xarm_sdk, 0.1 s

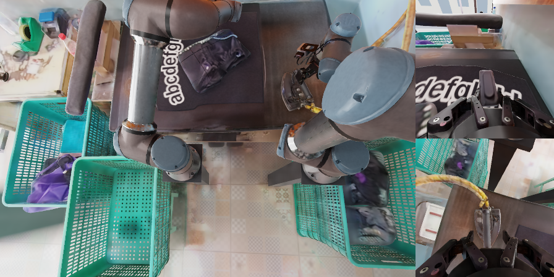R 361 -253 158, 0 0 -100, -31 95 0, 76. L 755 366 55, 1 67 -74, 100 -1 0, 50. Camera -134 98 1036, 25 8 -96, 2 -100 -8
right.set_servo_cartesian([360.6, -253.2, 157.9, 179.9, 0.0, -162.1])
right.set_gripper_position(733)
left.set_servo_cartesian([754.9, 365.6, 55.2, 179.8, -41.9, 89.7])
left.set_gripper_position(485)

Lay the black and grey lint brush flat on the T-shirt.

right.set_servo_cartesian([360.6, -253.2, 157.9, 180.0, 0.0, -162.1])
right.set_gripper_position(737)
left.set_servo_cartesian([755.3, 366.5, 38.5, 179.7, -42.0, 89.7])
left.set_gripper_position(102)
